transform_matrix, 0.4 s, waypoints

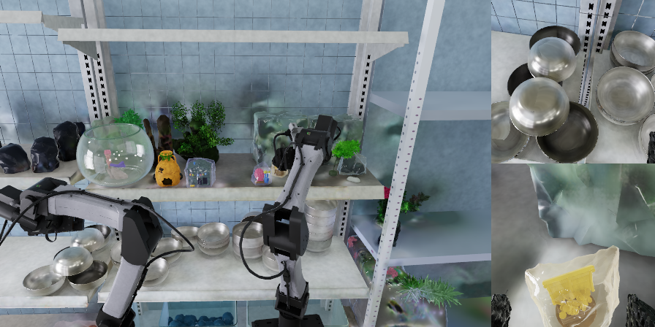R 266 -256 421, 82 34 -45, 33 -94 -10, 68. L 188 395 297, 84 0 -55, 2 -100 3, 94. Camera -720 5 833, 91 -13 -38, -14 -99 1
right matrix: 0.457 0.334 0.825 0.266 0.066 -0.937 0.342 -0.256 0.887 -0.102 -0.450 0.421; gripper: 0.068
left matrix: 0.547 0.023 0.837 0.188 0.041 -0.999 0.001 0.395 0.836 0.034 -0.548 0.297; gripper: 0.094

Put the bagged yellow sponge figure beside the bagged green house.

right matrix: 0.286 0.489 0.824 0.295 0.146 -0.872 0.467 -0.248 0.947 -0.013 -0.320 0.395; gripper: 0.066
left matrix: 0.547 0.023 0.837 0.188 0.040 -0.999 0.001 0.395 0.836 0.033 -0.547 0.297
